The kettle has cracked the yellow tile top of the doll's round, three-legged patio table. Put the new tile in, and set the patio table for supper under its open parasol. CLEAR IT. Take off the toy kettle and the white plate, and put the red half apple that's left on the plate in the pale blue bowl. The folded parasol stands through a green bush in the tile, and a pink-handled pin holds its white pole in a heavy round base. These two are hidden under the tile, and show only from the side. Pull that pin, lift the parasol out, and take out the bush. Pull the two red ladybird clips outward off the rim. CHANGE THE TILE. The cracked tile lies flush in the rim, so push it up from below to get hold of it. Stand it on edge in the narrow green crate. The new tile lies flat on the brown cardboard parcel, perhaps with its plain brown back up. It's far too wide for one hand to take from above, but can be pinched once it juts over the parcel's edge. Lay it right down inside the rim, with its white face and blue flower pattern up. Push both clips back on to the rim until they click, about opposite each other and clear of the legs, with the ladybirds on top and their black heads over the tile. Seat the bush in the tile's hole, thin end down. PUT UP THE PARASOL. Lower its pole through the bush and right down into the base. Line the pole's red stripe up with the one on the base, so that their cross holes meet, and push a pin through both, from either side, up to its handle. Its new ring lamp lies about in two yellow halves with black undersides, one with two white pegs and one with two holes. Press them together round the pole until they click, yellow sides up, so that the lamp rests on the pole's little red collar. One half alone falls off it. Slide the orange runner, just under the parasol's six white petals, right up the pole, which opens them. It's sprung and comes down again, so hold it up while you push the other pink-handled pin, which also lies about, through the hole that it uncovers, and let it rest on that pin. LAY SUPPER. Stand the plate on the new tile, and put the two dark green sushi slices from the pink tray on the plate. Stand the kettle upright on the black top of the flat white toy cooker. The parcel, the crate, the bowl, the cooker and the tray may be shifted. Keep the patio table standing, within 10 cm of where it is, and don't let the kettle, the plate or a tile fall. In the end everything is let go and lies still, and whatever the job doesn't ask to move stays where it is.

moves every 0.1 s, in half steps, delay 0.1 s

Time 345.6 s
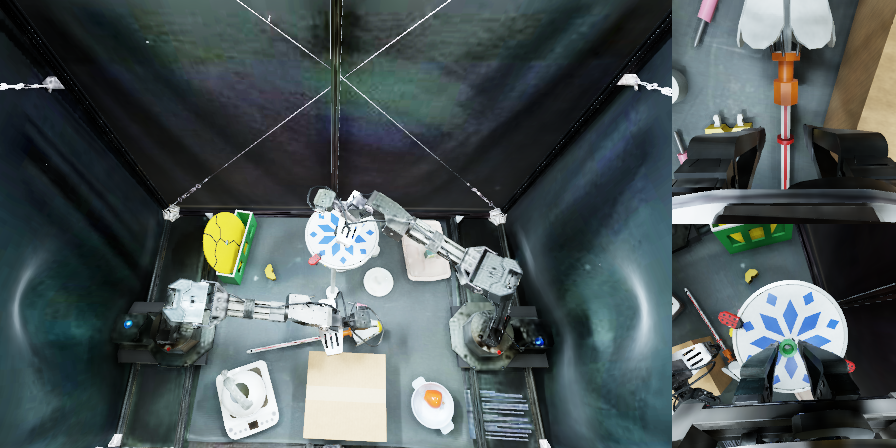C563 R508746368464593512534501594027 L501790305509600501484501599031

R517510521 L503478495
R517510521 L503476495
R517510521 L503476495
R517510521 L503476495
R519510522 L502476494
R517510521 L503476495
R515506517 L502476494
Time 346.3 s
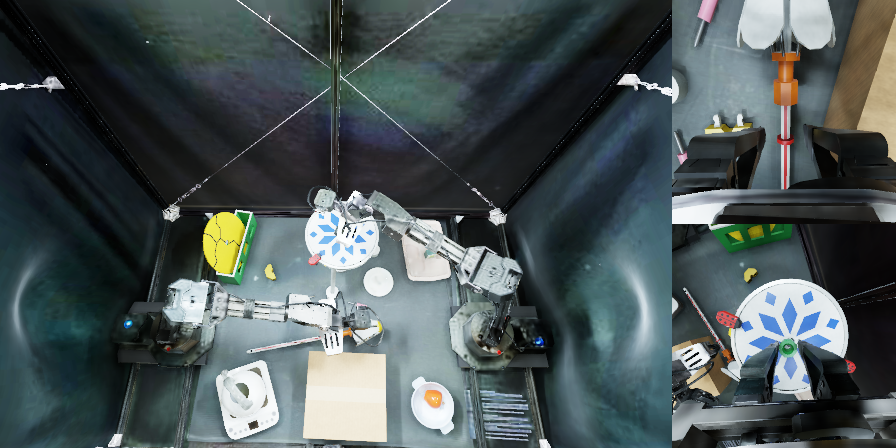C563 R508747369465593512534501594027 L501790305509600501484501599031

R510502514 L502476494
R506500506 L502478494
L503478495
L503476495
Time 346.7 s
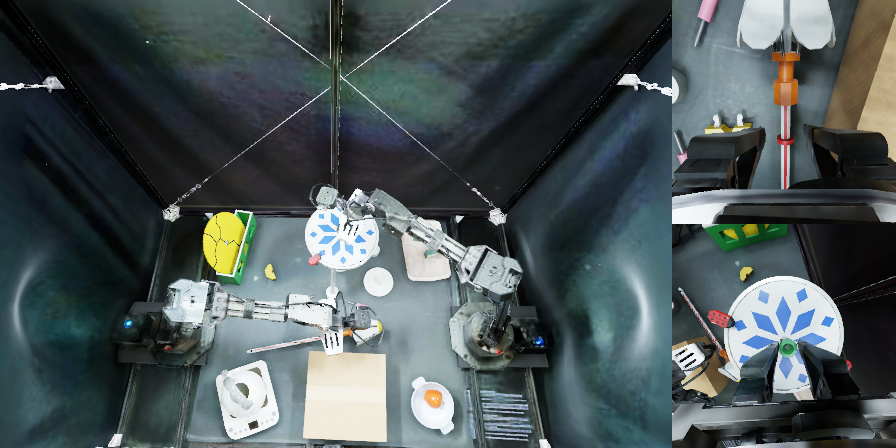C563 R510748371466593513535500594027 L501790305509600501484501599031

L503478495
L503476495
L502478497
L502478497
L502478497
L503478495
L503478495
L501478496
L502478497
L502478497
L503478495
L502478497
R499502497 L503478495
R498502496 L503478495
R495502497 L502478497
R490506493 L502478497
R488504492 L503478495
R487508491 L502478497
R486508488 L503478495
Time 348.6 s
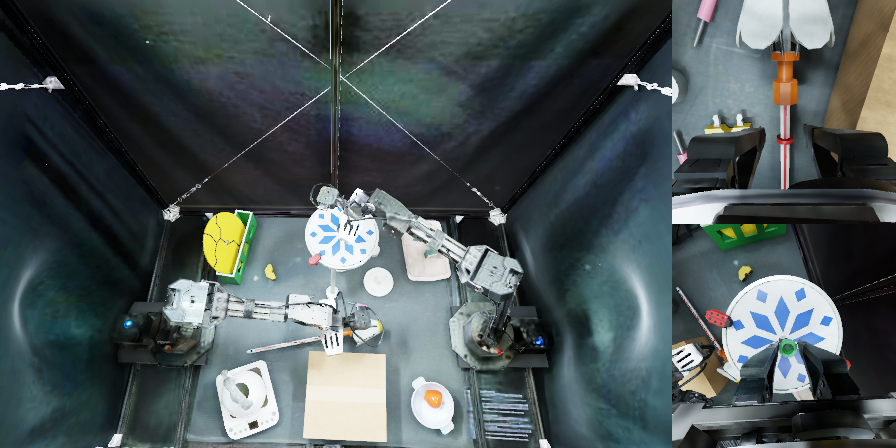C563 R510748371466593513535500594027 L501790304509600501484501599031

R486510488 L502478497
R488508489 L502478497
R489510491 L502478497
R491508492 L503478495
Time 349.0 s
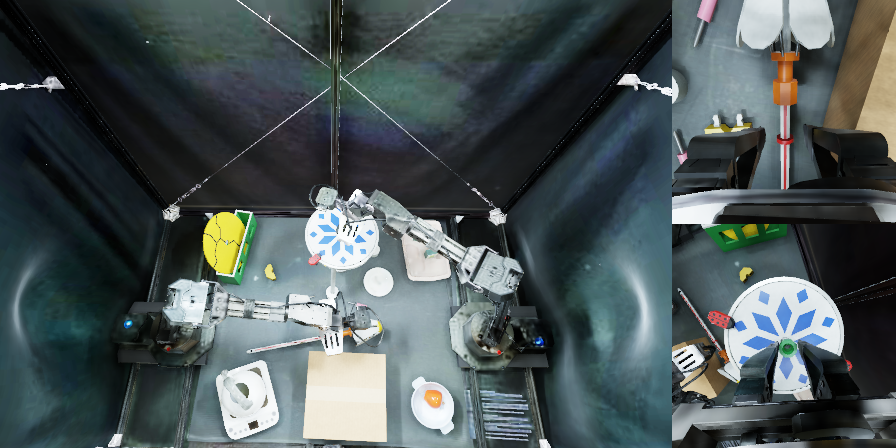C563 R509748370465593513535500594027 L501790304509600501484501599031

R491510492 L502478497
R490508493 L502478497
R489510491 L502478497
R491510492 L502480497
R491506492 L502478497
R490508493 L502478497
R491510492 L502478497
R490508493 L501484498
R491510492 L501492498
R491510492 L501496498
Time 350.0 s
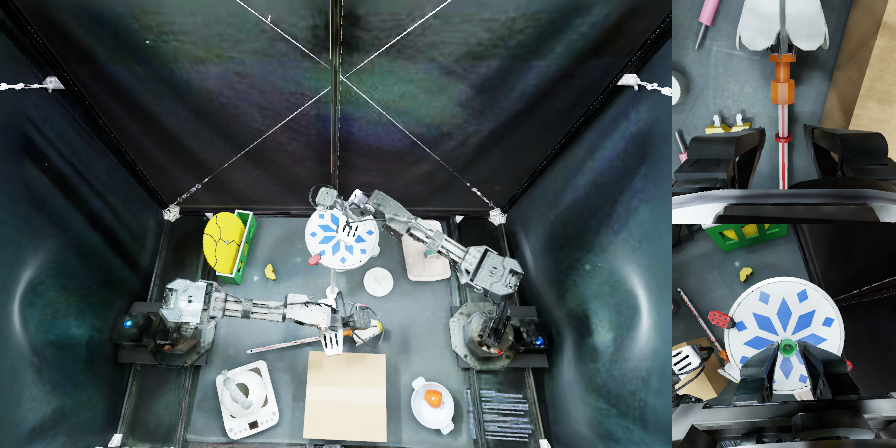C563 R509748370465593513535500594027 L502788304511599501484501599031

R490508493
R492508494
R491510492
R491510492
R491510492
R490508493
R490508493
R491510492
R491510492
R491510492
R491510492
R493510493
R492508494
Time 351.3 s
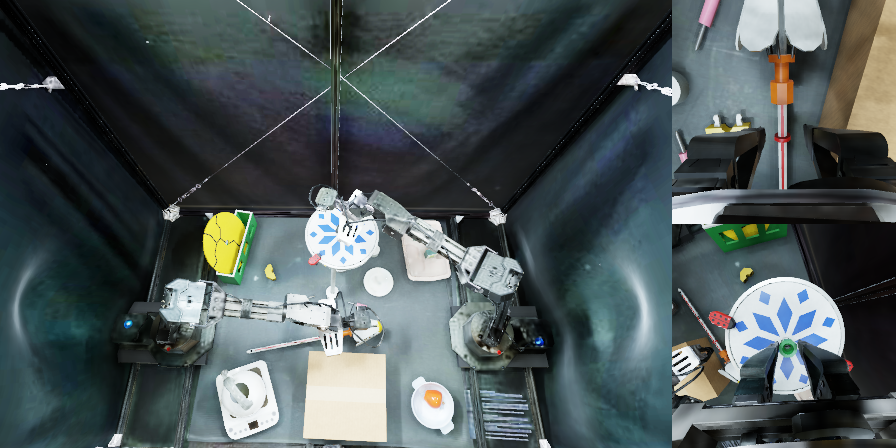C563 R509748370465593513535500594027 L502788304511599500485501599031

R495508497
R496506499
R497506501
R497506501
R497504501
R497504501
R499506502
R498506503
R498506503
R498504506
R498504503
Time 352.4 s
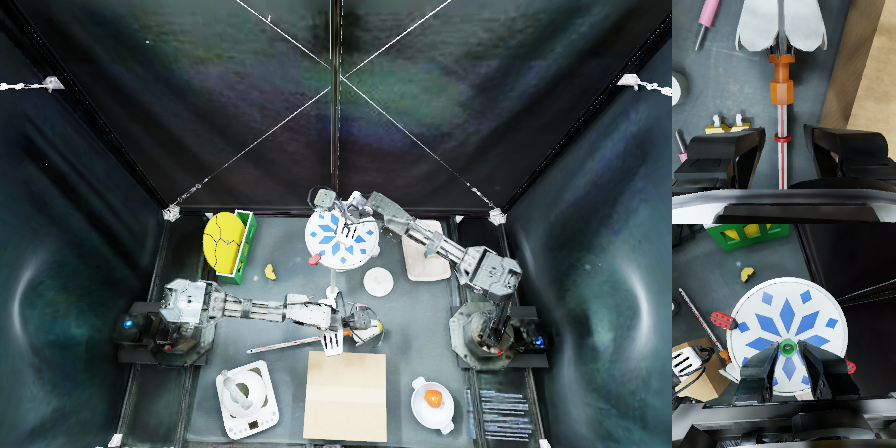C563 R508748369466593513535500594027 L502788304511599500485501599031

R498504503
R499502504
R499502504
R498506506
R498510503
R499512504
R499516502
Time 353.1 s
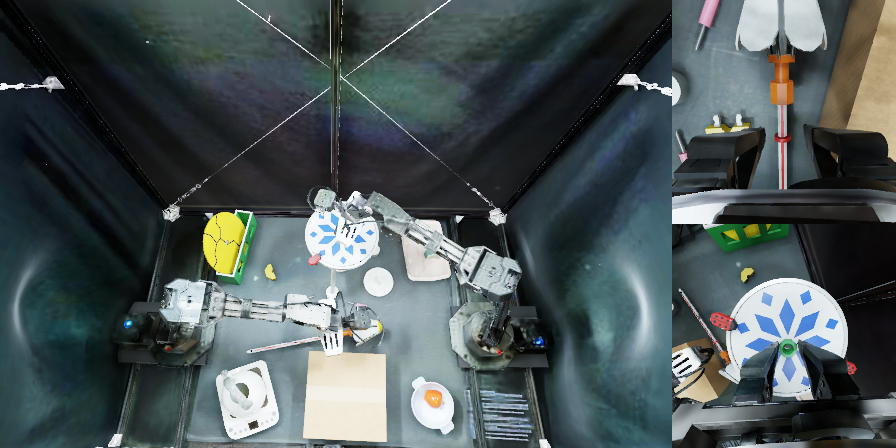C563 R508749370465593513535500594027 L502788304511599500485501599031

R500500500500500500490
hold
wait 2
R499504502
R498502503
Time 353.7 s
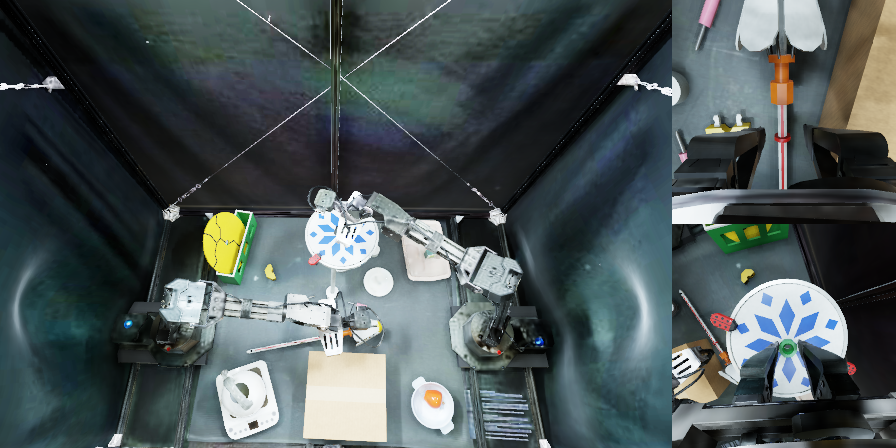C563 R508749370465593514535500594027 L502788304511599500485501599031

R494500506
R493502507
R494502508
R496500507502500501490
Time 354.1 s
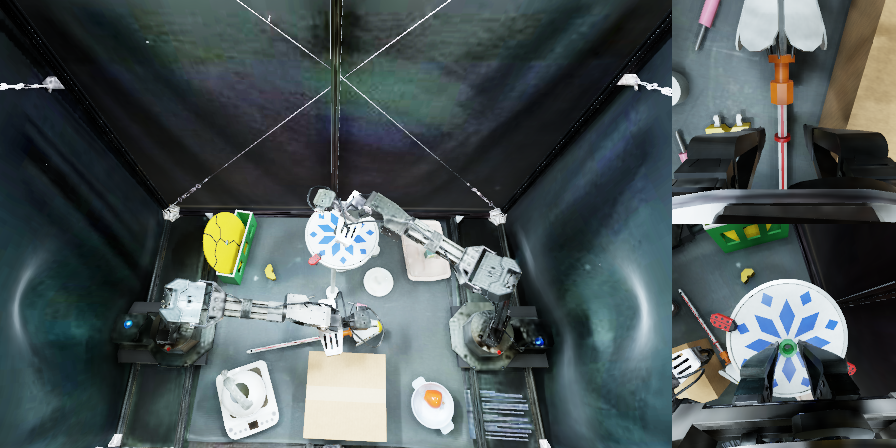C563 R507749370465593513535500594027 L502788304511599500485501599031

R496500507
R498496506
R498496506
R497496505
R497496505
R498496506
R498498506
R498496506
R498496506
R498496506
R498496506
R498496506
R497496505
R498498506
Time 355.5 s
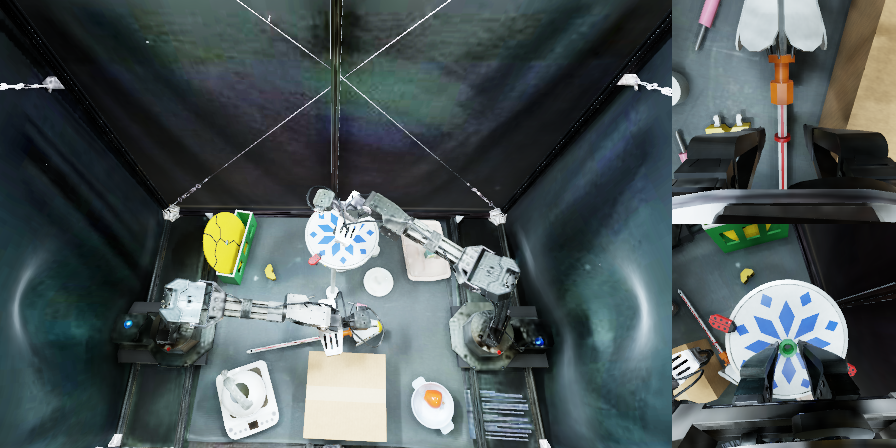C563 R507749370465593513535500594027 L502788304511599500485501599031

R499500504
hold
R499498504
hold
R499500504
R499500504
R499500504
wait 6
R500500500
R502502501
R503506499
R502510497
R500500500
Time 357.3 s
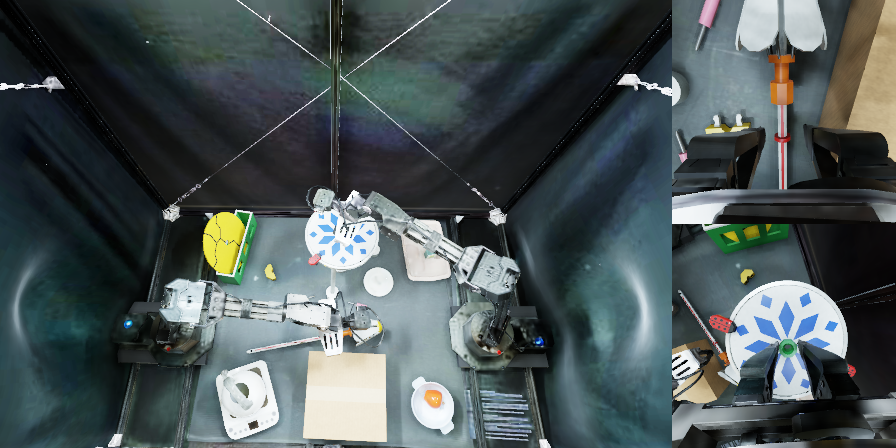C563 R507749370465593514535499594027 L502788304511599500485501599031

R500500500
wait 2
R503500499
R504498498
R505494496
R508494496
R506496494
R506498494
R508498496
R508502496
R506504494
R506506494
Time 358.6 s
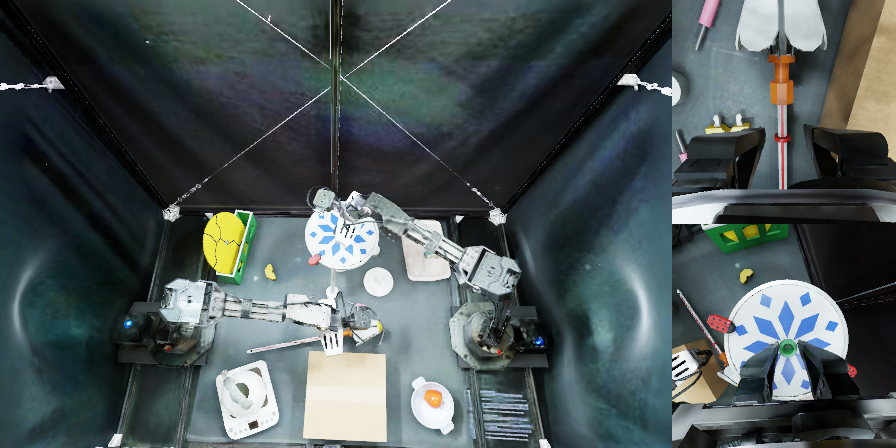C563 R507750370465593514535499594027 L502788304511599500485501599031

R506508494
R508506496
R506506494
R506508494
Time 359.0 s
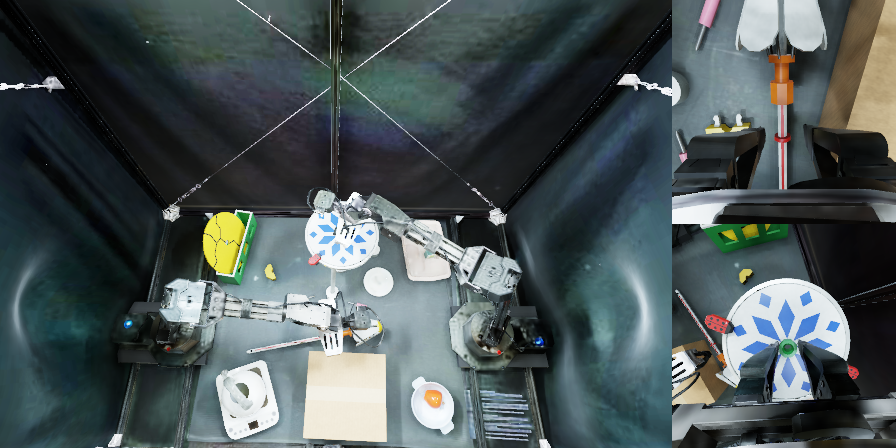C563 R507751370464592514535499594027 L502788304511599501485501599031

R505510496
R505512496
R506512494
R505512496
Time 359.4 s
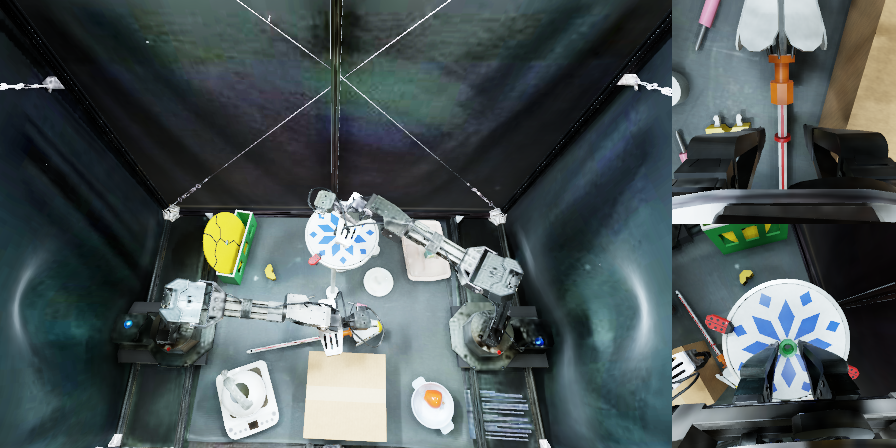C563 R507751370464592515535499594027 L502788304511599501485501599031

R505512496
R508514496
R505512496
R505510496
R506512494
R505510496
R507512497
R507512497
R506512494
R506512494
R505512496
R506512494
R506512494
R505510496
R507512497
R506512494
R506512494
R506512494
R507510497
R507512497
R506512494
R506512494
R506512494
R507512497498500496518 L496512502501500503500
R506514499498500496518 L495522504502498504500
R501506498497500498515 L492542502503498507500
R500496500 L486558503502498508500
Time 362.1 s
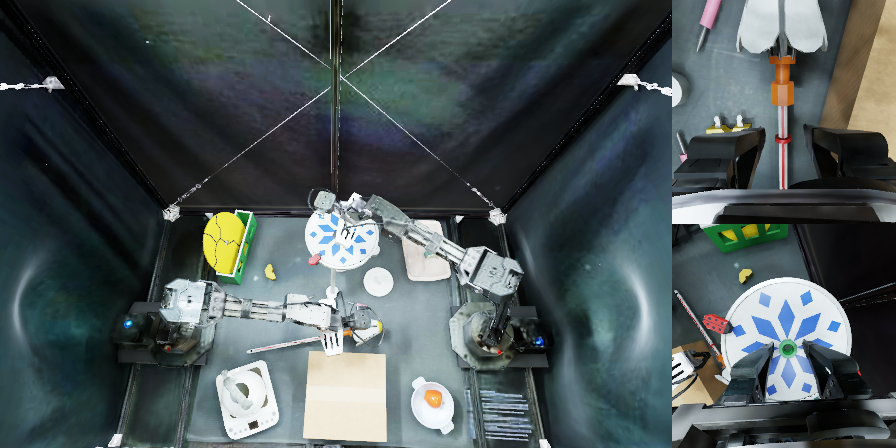C563 R507752370464592514535499594043 L502788304512599501484501599031

R498490499 L484568502502498508500
R500486500 L488566499500500507500
R501484498 L490564501501500506500
R503484499 L490562501501500506500
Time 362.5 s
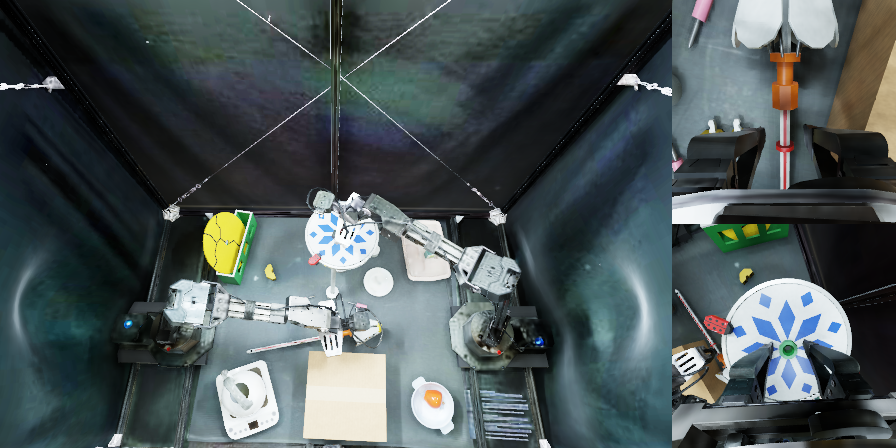C563 R507751370465592514535499594044 L502795304511599502484500599031

R508466498501500503500 L488560499500500507500
R514448497502500504500 L490554501500500507500
R524446497501496510500 L490546501500500507500
R529448496497492515500 L490536501
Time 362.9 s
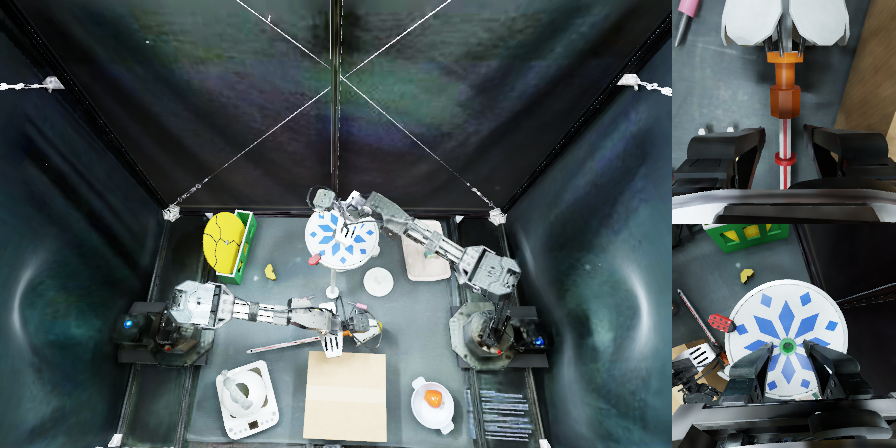C563 R508748370464592513534500594044 L502801304511599502484500599031

R537460498495486526500 L487530501501498506500
R539474495495484533500 L487526501501498506500
R542482494498484539500 L487524501500498507500
R543486490498486542500 L488524499500500507500
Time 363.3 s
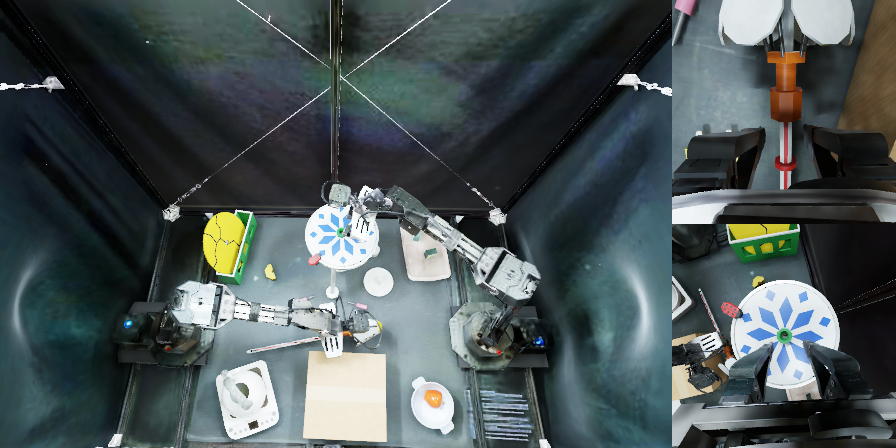C563 R513743370450586508524505597044 L502802305512599502484500599031

R543490486500490543500 L487524498500500507500
R545492487502494544500 L488522499498500506500
R546496485505498544500 L488524499500500507500
R542496484505500539500 L488522499
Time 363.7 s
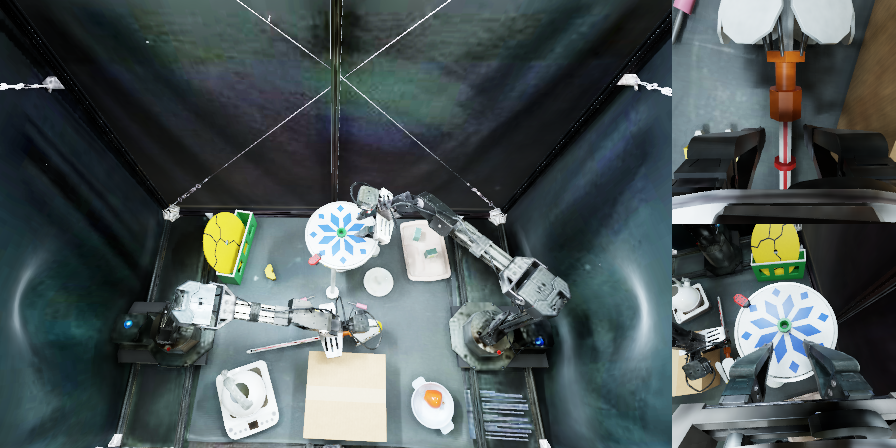C563 R520742369429570505514506599044 L502802304511599502484500599031

R530496487502502530500 L487524501501500506500
R524500485501502524500 L490522501
R521502487501504520500 L490520501
R519502489502504518500 L488520499500500507500
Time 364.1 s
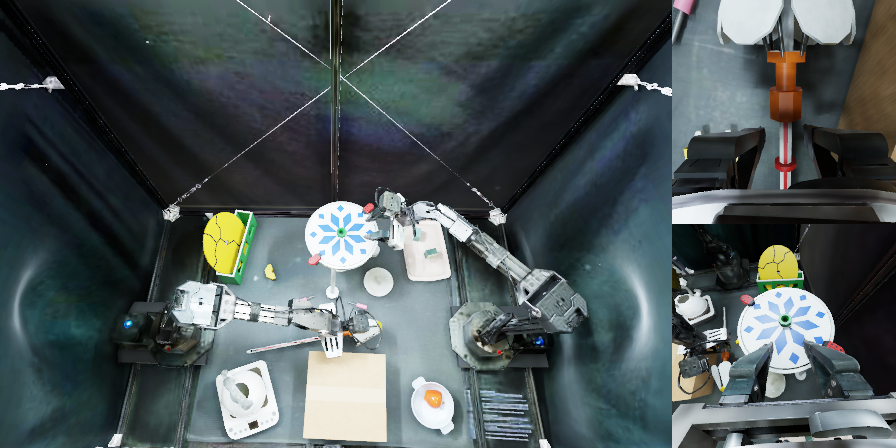C563 R526742368418556509513504599044 L502802305511599502484500599031

R518502491502504516500 L488520499500500507500
R513502492499502512500 L490520501
R513502492498502511500 L490520501
R514500493499504512500 L491520499
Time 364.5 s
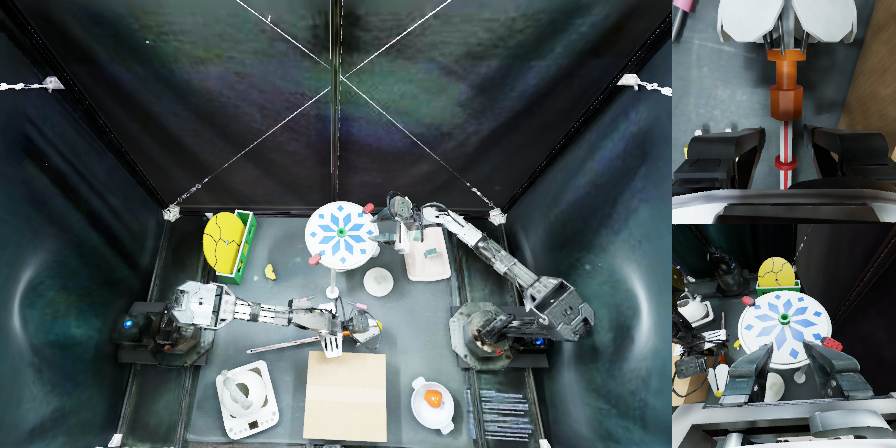C563 R529742367414549512514501599044 L502802305511599502484500599031

R516504491499504512500 L490520501
R508502491497502508500 L492520502
R504504493497500505500 L490520501
R502504494 L492520502
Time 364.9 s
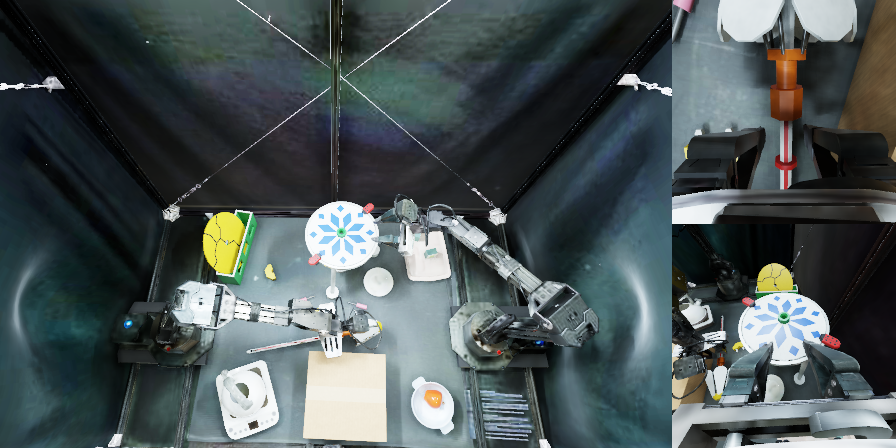C563 R531742367412544515516500599044 L502802305511599502484500599031

R502504494 L490520501
R501504496 L490520501
R502504494 L493520500
R502504494 L492518502
R501504496 L490520501
R501504496 L493520500
R499504494 L493520500
R499504494 L490520501
R500502493 L491520499
R499504494 L493520500
R499504494 L493520500
R501504496 L490520501
R500502493 L493518500
R500504493 L493518500
R500504493 L493518500
R499504494 L493518500
R501504496 L490520501
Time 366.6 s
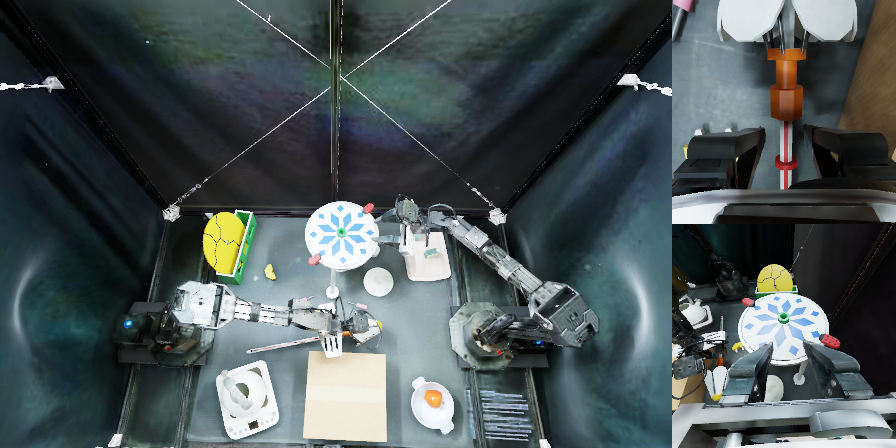C563 R531742367411544515516499599044 L502803305510599502484500599031

R499504494 L493514500
R500502493 L494510501
R499502494 L494510501
R502504494 L493510500
R500504493 L494508501
R499504494 L496508499
R501504496 L494508501
R502504494 L493510500499500502469
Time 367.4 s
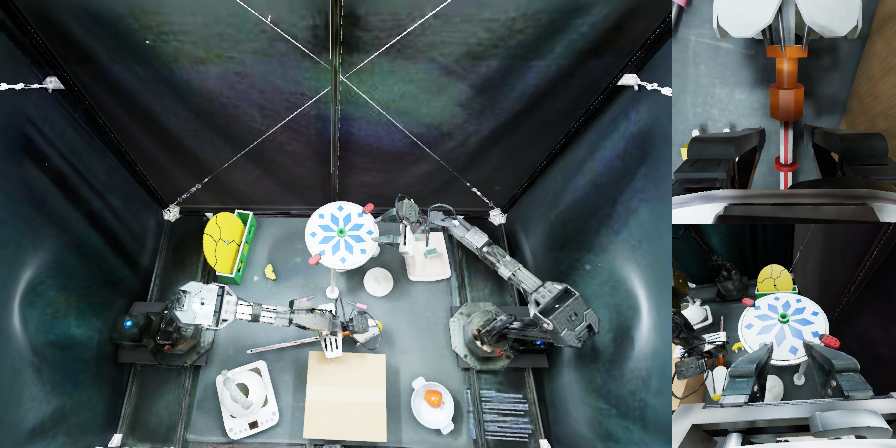C563 R531742367411544515516499599044 L501804305509600502484499599031

R499504494 L494508501499500502469
R499504494 L494508501501500503483
R501504496 L493510503501500503491
R500504493 L494508501501500503491
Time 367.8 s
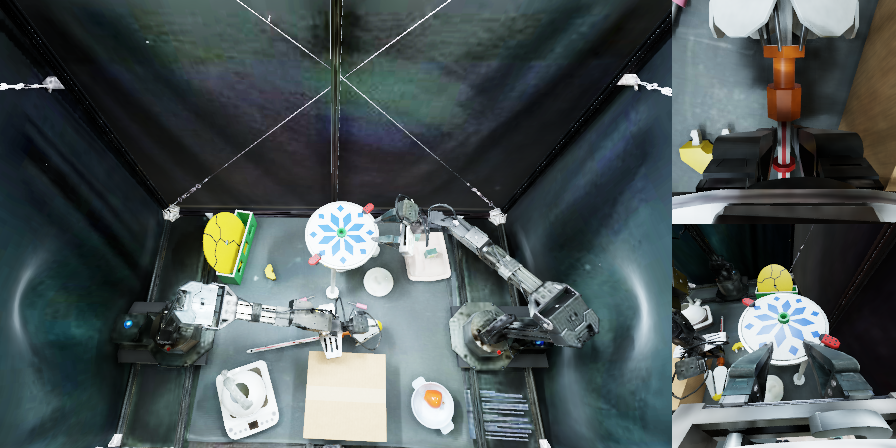C563 R531742367411544515516499599044 L501804304510600502484500599010

R499502494 L494506501501500503491
R500504493 L494508501
R502504494 L494508501
R500504493 L494508501
R499504494 L494508501
R500504493 L494508501
R500504493 L496508502
R500504493 L497498501500500500491
R499504494 L497492501
R499504494 L499474497498500499491
R499504494 L501458498
R499504494 L506440499
R502502494 L507426500500502493491
R501504496 L510416507499500490491
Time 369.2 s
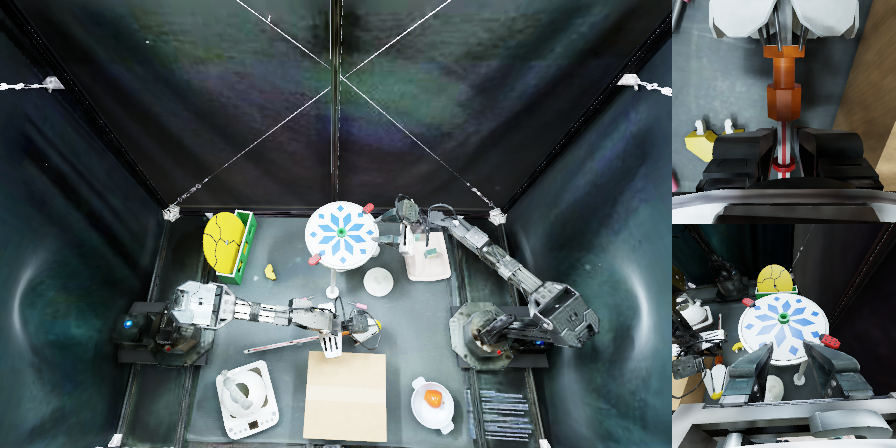C563 R531742367411543515516500599044 L500800304507600501483500599010

R501504496 L511416512498498489491
R501504498 L519404522498496482491
L522396536497494476491
L524386547497492469491
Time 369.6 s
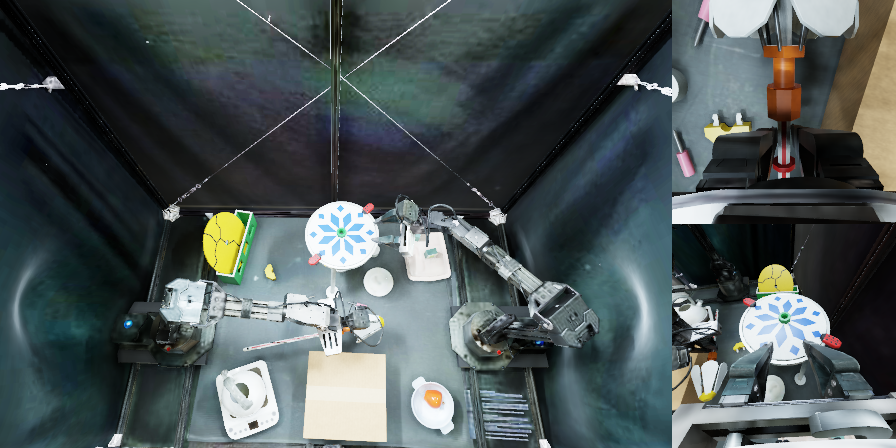C563 R531742366411543514516500599044 L502788305512599500483502599010

L527382554494490465491
L526378555494490462491
L523380556497490462491
L521378555497490462491
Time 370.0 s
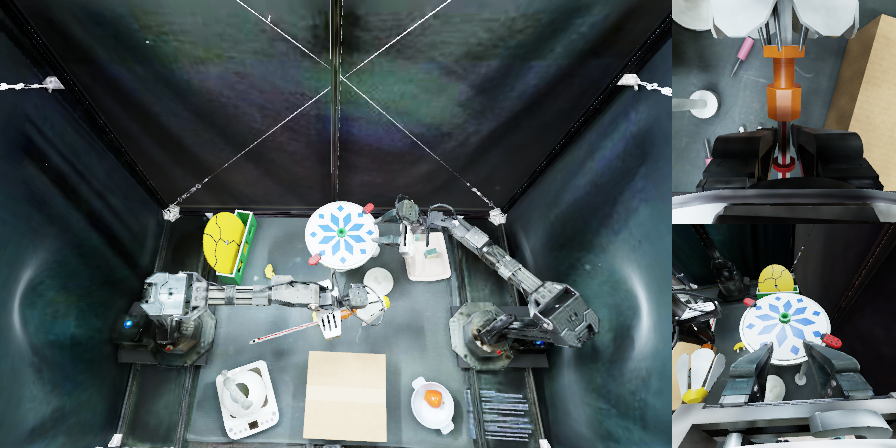C563 R531742366411543514516501599044 L505771313529596498479509597010

L521376555498490460491
L518376555498490460491
L516376556500490460491
L514374555500490460491
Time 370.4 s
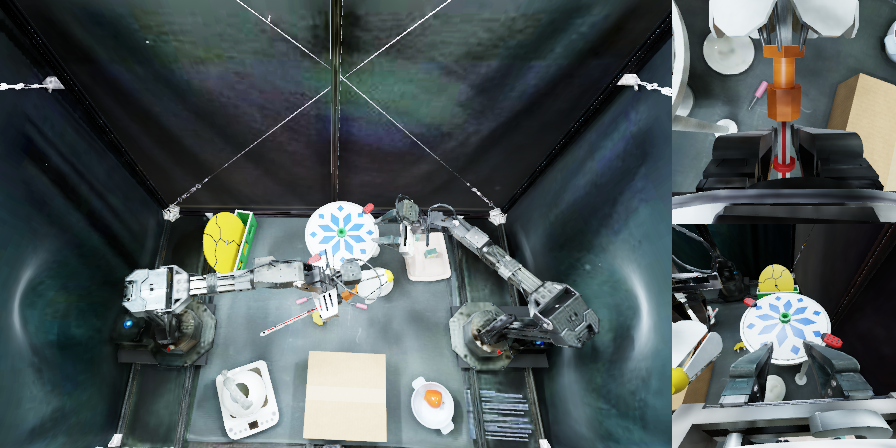C563 R531742366411543514516501599044 L508753321548588498476515596010

L512374554500490460491
L510376554503490459491
L508374556504490457491
L507374555506490458491
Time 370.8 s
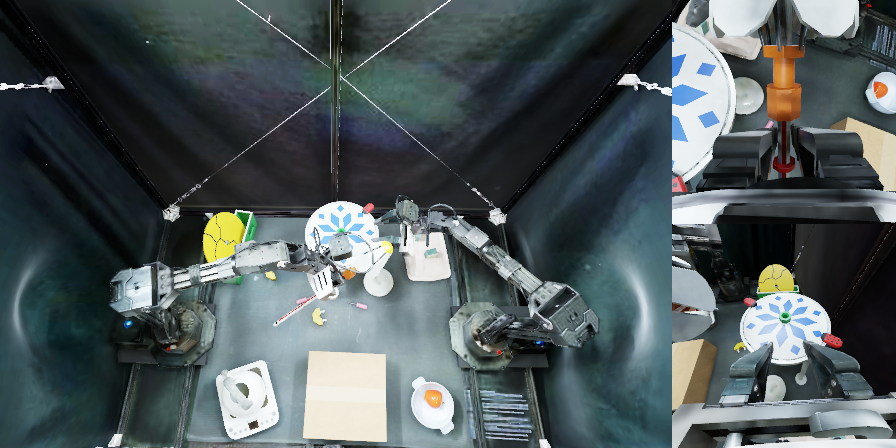C563 R531742366411543514516501599044 L510735330565576502474520594010

L504372555506492458491
L501372556508492459491
L500372558509490458491
L499374559512490457491
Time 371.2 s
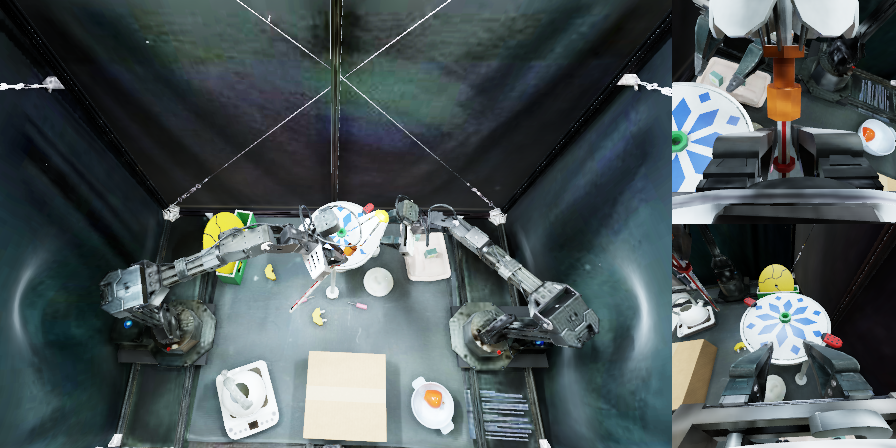C563 R531742366411543514516501599044 L512716339580560507474523594010

L496374560513490458491
L493376565518488459491
L495378566520488458491
L500388569525488462491
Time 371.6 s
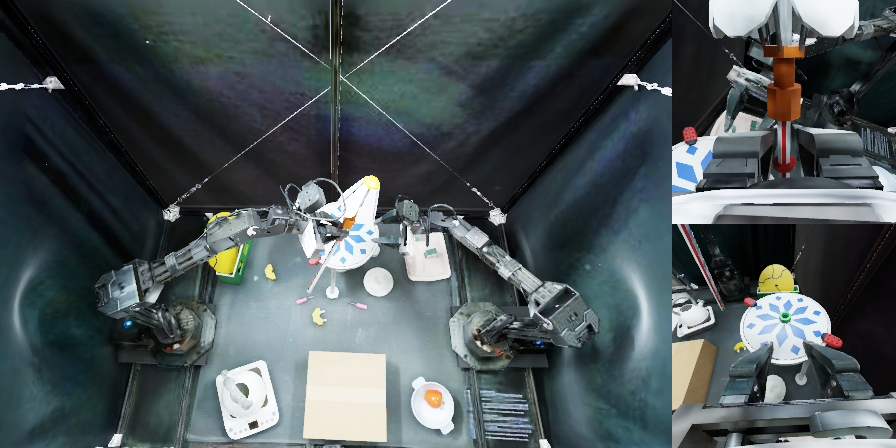C563 R531742366411543514516501599044 L512699349590540515474522594010

L502402576529486464491
L503412579531486468491
L504420577533484469491
L502444566525486476491
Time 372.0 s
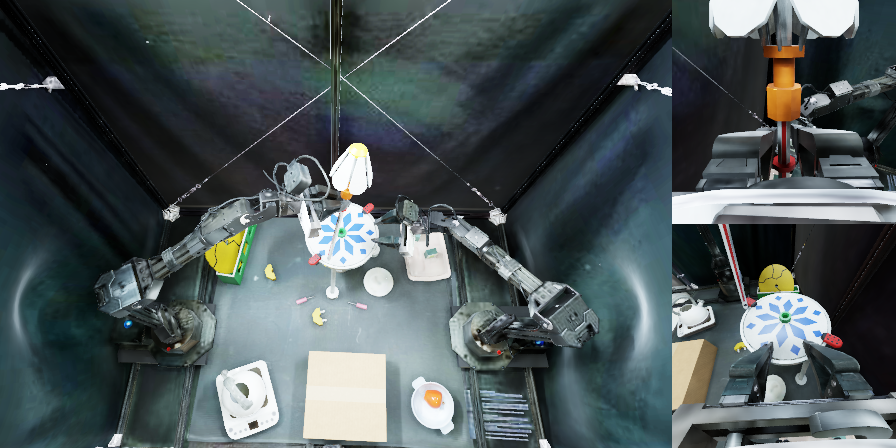C563 R531742366411543514516501599044 L512682360595518527471511595010

L502466552519488482491
L502484540512492489491
L503492528507494493491
L499500523506494494491
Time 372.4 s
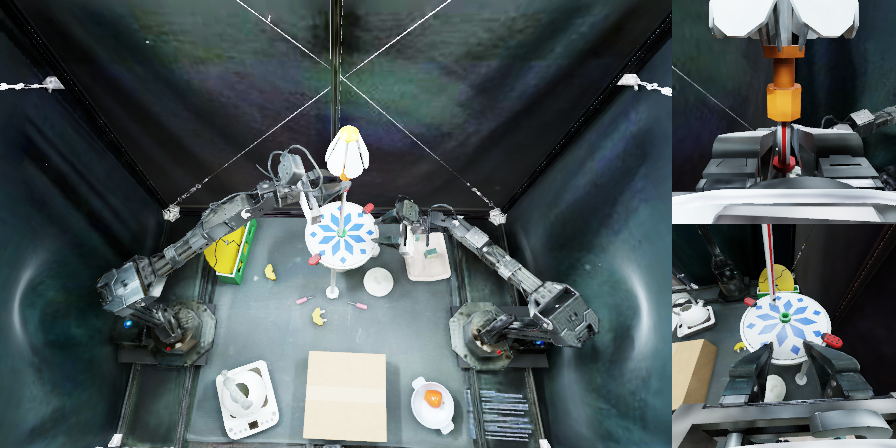C563 R531742366411543514516501599044 L512676367594505533467503594010

L495498518507494493491
L496508514505496496491
L494510513
L492504509
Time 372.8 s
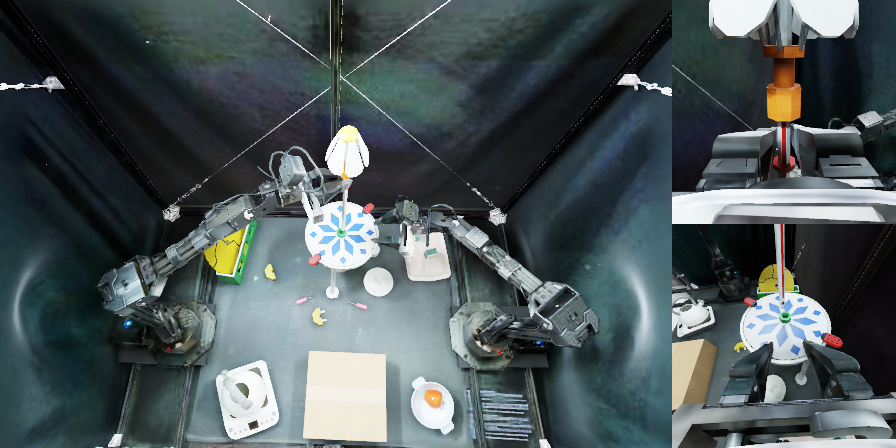C563 R531742366411543514516501599044 L513677369594502534466501594010

L490498508
L491494506
L490494508
L490492508
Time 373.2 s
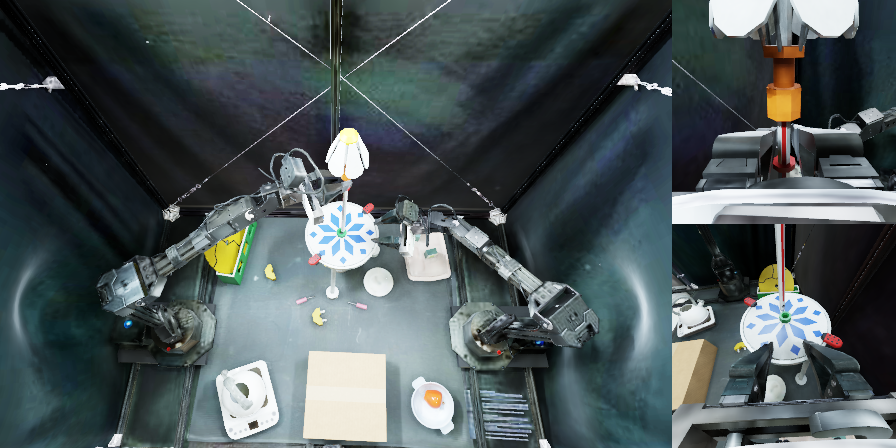C563 R531742366411543514516501599044 L513679369594502534466501594010

L490492508
L491490506
L492492509
L491492506
L491492506
L492492509
L491490506
L491490506
L490490508
L491490506
L491490506
L490490508
L490490508
L491490506
L491490506
L490490508
L491488506
L492492509
L490490508
L490488508
L490490508
L491490506
L491490506
L493492507
L493492507
L492498509
L492500512502496497491
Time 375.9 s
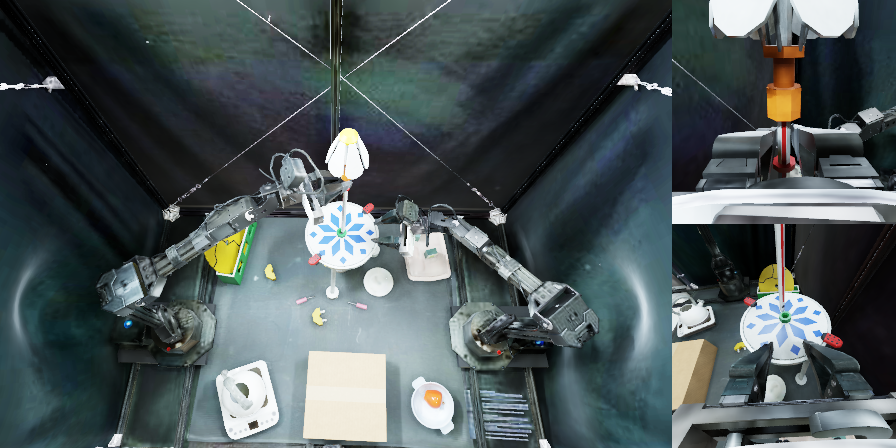C563 R531742366411544514516501599044 L513679369594502534466501594010

L493502514501494498491
L490498515501494496491
L491496511501496496491
L492496509
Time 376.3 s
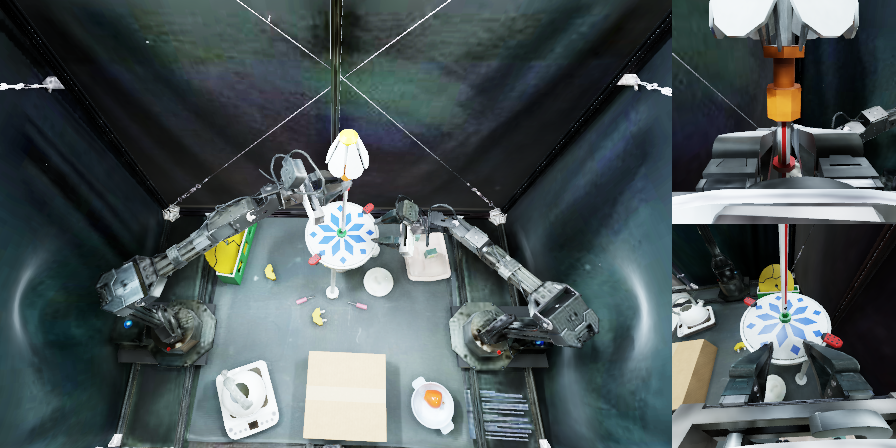C563 R531742366411544514516501599044 L513681370593502536464501593010

L492498509
L490496508502496497491
L492504509501494498491
L490506508501494498491
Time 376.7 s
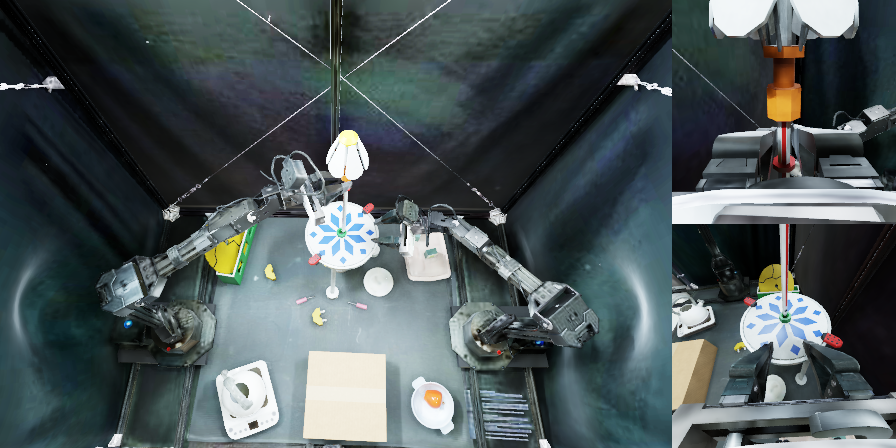C563 R531742366411544514516501599044 L513682371593502536464501593010

L491508506501494498491
L492506504501494496491
L494502501
L497502498502496497491
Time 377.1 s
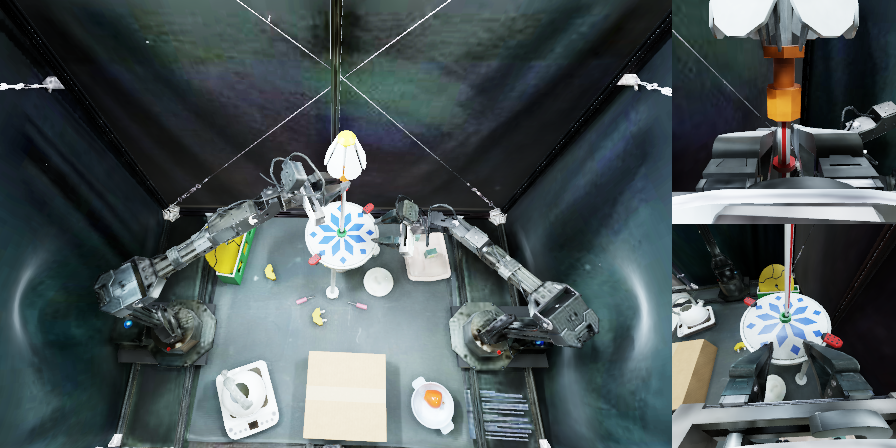C563 R531742366411544514516501599044 L512684372592502539461501592010

L497506498
L496502499
L496504499503496499491
L494506501
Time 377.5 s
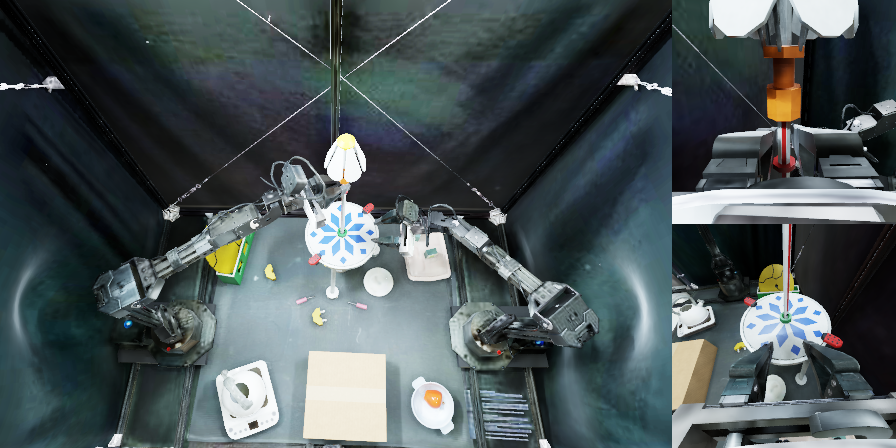C563 R531742366411544514516501599044 L512686372591502541459501591010

L497502501
L496500499
L494504501502496497491
L494502501
